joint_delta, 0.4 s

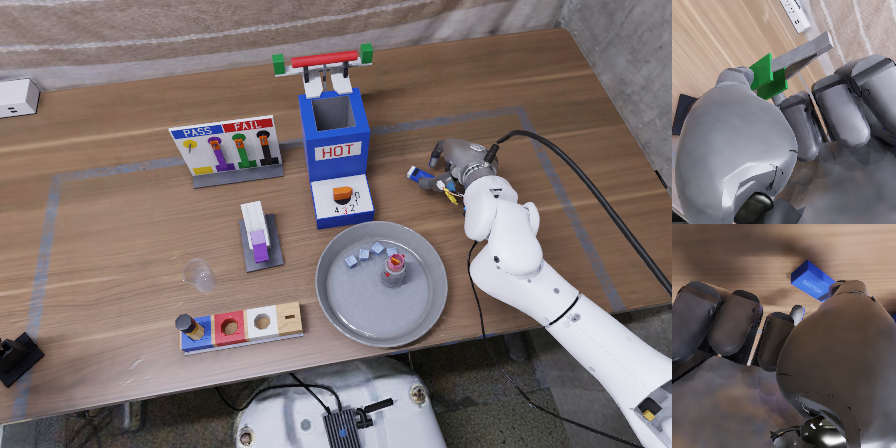R joints -49 -37 -28 -105 -41 -51 22, 612 -271 35, 34 36 -87, -71 71 1, 35, tips -13 -146 236, -9 -184 235, 4 -143 136, 26 -145 127, 36 -153 115. L joints 130 59 -44 -112 122 4 21, 403 516 142, 74 59 -32, 62 -79 -1, 24, tips -47 154 223, -46 184 224, -16 144 127, 5 147 123, 21 152 116. Camera 171 6 763, 45 -9 -89, -20 -98 0

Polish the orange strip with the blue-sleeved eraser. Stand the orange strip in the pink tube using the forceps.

R292376744332632601525529t496512503i494485504 L487510523518503513499501m500500500r500500500
